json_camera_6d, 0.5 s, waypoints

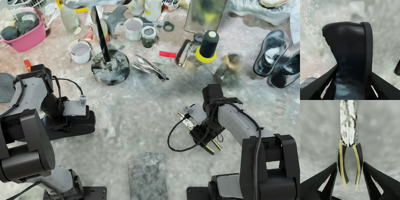R 188 129 911, -8 44 90, 77 -54 33, 62. L -282 81 884, 16 51 84, 15 83 -53, 52. Camera 881, 1 -48 -88
{"right": {"position": [0.188, 0.129, 0.911], "rotation": [-0.632, -0.716, 0.297, 0.771, -0.543, 0.333], "gripper": 0.062}, "left": {"position": [-0.282, 0.081, 0.884], "rotation": [0.976, -0.210, -0.054, 0.150, 0.833, -0.533], "gripper": 0.052}}

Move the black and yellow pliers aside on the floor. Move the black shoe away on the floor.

{"right": {"position": [0.192, 0.128, 0.913], "rotation": [-0.612, -0.733, 0.297, 0.788, -0.530, 0.314], "gripper": 0.023}, "left": {"position": [-0.298, 0.095, 0.895], "rotation": [0.984, -0.147, -0.105, 0.075, 0.864, -0.498], "gripper": 0.011}}
